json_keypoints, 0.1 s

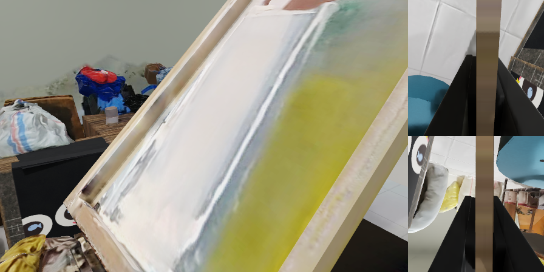R 4 -361 405, 80 47 -39, -56 81 -17, 6. L 540 54 625, 20 -7 -98, 56 -81 17, 6. Camera 940 1679 1394, -32 -88 -34, -94 34 0
{"right": {"points": [-91.5, -417.0, 450.8, 11.3, -371.5, 406.8, -3.2, -350.5, 402.4]}, "left": {"points": [516.5, 63.2, 742.6, 547.2, 43.9, 627.5, 532.9, 64.8, 623.1]}}

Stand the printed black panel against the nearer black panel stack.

{"right": {"points": [-102.9, -418.5, 447.9, -1.4, -373.3, 401.7, -12.3, -356.9, 398.1]}, "left": {"points": [511.8, 51.3, 738.5, 540.5, 32.1, 623.1, 529.6, 48.5, 619.4]}}
